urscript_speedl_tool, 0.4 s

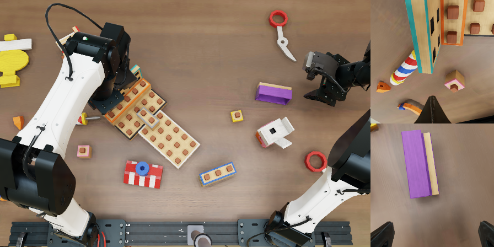R 351 776 354, -43 87 22, 32 -7 94, 77. L -216 742 280, -31 95 -3, 68 20 -71, 0. Camera 896, 1 96 29, 100 -1 0

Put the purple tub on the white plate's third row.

speedl(in_tool([-0.021, 0.017, 0.043, 0.10, 0.01, -0.15]), a=5) # right
rq_move(52) # right
speedl(in_tool([0.000, 0.000, 0.001, 0.00, 0.00, 0.00]), a=5) # left
rq_move(255) # left
